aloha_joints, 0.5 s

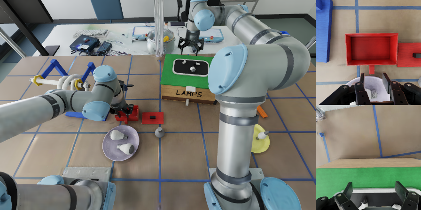R joints 93 -49 55 -98 -90 13, 763 -180 186, 0 0 -100, -14 -99 0, 88. L joints -96 -86 -132 -51 91 -7, 367 201 97, 0 0 -100, 0 -100 0, 40. Camera 1 -5 750, 55 3 -83, 1 -100 -2
[-1.668, -1.510, -2.308, -0.882, 1.581, -0.115, 0.46, 1.631, -0.849, 0.966, -1.703, -1.576, 0.219, 1.00]

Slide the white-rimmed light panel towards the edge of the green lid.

[-1.668, -1.510, -2.308, -0.882, 1.581, -0.115, 0.46, 1.632, -0.839, 1.019, -1.766, -1.576, 0.219, 1.00]
